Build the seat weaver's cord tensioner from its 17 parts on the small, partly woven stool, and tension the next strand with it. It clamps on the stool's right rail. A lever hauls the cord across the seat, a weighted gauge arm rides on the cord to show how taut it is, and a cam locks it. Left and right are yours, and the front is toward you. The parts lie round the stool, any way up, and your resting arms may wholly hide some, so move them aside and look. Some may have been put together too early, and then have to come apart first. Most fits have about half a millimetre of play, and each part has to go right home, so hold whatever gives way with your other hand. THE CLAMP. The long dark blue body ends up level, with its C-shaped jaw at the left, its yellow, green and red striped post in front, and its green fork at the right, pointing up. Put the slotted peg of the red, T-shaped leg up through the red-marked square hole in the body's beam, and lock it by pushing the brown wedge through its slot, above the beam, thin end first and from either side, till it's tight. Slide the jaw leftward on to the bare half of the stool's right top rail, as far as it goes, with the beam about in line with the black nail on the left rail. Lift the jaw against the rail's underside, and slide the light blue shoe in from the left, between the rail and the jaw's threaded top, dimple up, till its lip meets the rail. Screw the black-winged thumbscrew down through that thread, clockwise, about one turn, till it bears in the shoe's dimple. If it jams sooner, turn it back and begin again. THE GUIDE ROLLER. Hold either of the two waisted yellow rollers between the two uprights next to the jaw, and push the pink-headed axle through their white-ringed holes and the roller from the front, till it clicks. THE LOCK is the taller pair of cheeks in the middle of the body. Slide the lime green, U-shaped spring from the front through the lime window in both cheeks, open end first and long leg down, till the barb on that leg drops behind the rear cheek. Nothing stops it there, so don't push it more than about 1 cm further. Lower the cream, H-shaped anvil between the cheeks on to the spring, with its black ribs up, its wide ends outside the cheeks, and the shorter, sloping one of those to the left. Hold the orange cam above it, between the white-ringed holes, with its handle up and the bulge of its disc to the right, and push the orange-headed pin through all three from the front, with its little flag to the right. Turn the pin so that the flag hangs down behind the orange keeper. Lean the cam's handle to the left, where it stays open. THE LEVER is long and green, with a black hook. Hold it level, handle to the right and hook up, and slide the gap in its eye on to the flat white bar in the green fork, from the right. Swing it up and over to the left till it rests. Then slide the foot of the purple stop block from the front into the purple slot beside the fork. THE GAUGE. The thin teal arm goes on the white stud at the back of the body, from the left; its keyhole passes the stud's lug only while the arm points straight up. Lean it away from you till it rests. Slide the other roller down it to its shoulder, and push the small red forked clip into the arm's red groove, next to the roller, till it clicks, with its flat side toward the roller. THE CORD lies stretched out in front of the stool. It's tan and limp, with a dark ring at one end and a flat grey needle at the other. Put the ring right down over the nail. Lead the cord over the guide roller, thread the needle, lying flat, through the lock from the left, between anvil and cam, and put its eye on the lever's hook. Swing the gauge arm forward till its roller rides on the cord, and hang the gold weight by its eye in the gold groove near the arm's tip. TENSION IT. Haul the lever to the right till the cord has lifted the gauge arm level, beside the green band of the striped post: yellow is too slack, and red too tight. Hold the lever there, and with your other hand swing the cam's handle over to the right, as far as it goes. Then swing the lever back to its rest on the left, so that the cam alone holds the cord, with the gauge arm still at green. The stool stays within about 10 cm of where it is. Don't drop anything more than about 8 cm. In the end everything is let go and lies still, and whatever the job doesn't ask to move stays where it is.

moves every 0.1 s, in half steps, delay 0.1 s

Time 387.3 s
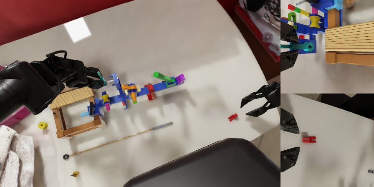C576 R611725288459587471443500582031e637605260 L463697314548587515470500596016e405596236

L512500502
L512500502
L514500503
L513498505
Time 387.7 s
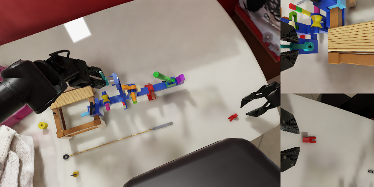C576 R611725288459587471443500582031e637605260 L465697314547587515470500596016e406596237

L510500502
L506500500
L504500500
L504500500
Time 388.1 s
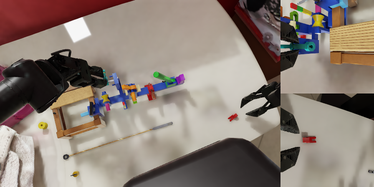C576 R611725288459587471443500582031e637605260 L466697315548587515471500596015e406596237

L504500500
L504500500
L504500501
L504500501
L504500500
L504500500
L504500501
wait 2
L496500499505500487490
L493498497509500478490
L483502494506498483490
L491502496502500494490
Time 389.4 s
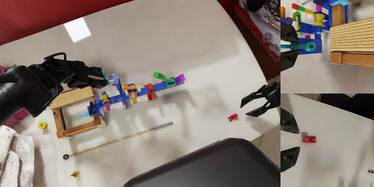C576 R611725288459587471443500582031e637605260 L465696314556581518471499596015e404598234

L500500500
L502498501
L503498499
L503498499
L504498501
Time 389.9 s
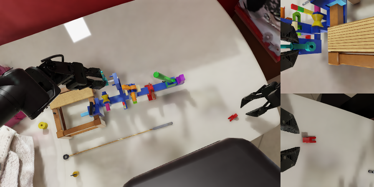C576 R611725288459587471443500582031e637605260 L465697314557580518471499596015e404599233

L504498501
L506498502
L504498501
L506498502
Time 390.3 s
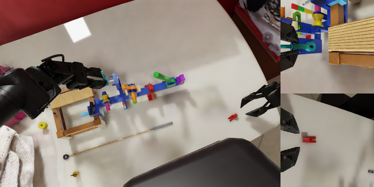C576 R611725288459587471443500582031e637605260 L465697314557580518471499596015e404599233

L507500503
L507500503
L507500503
L507500503
L506500502
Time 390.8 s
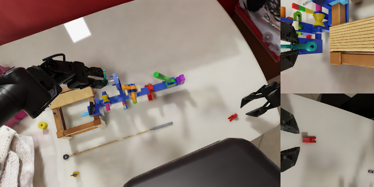C576 R611725288459587471443500582031e637605260 L466696315557580518471499596015e405599234

hold
hold
hold
L498500499504500491490
L494498498506500483490
